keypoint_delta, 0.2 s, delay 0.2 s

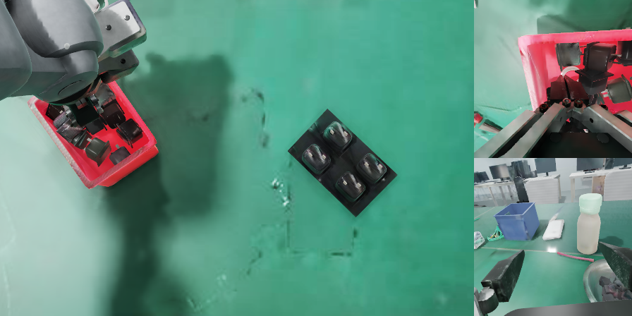R 313 657 268, -23 26 94, 97 1 24, 88. L -225 832 282, -15 98 15, 50 20 -84, 3. Camera 856, -3 97 24, 100 3 0

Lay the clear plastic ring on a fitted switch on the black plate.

L496480505497499506501500498
